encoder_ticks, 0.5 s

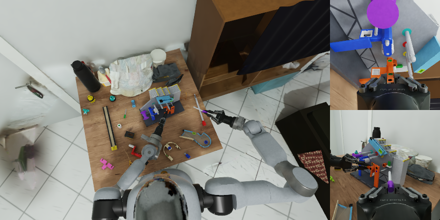R joints -52 6 -15 93 62 23 -42, 461 -295 175, 53 80 -28, 84 -52 12, 14. L joints 74 -72 8 -105 -93 -17 -8, 500 -52 114, 90 -42 -11, 5 -15 99, 16. Camera 78 -21 1264, 36 -2 -93, -8 -100 -1
1457,2116,1879,3105,2750,2312,1574,14,2889,1225,2140,851,987,1858,1960,16

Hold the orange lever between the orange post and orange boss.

1457,2116,1879,3105,2750,2312,1574,0,2858,1235,2146,870,959,1854,1963,0
